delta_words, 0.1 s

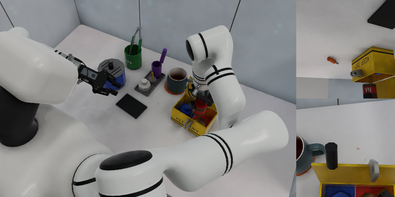R 181 662 477, 18 95 25, 82 -1 -58, 20. L -110 636 503, 88 41 -24, 27 0 96, 27. Camera 835, 0 81 59, 100 0 0

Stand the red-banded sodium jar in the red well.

R right 8 down 2 near 2 tipaway 0 close 20 L right 0 close 1
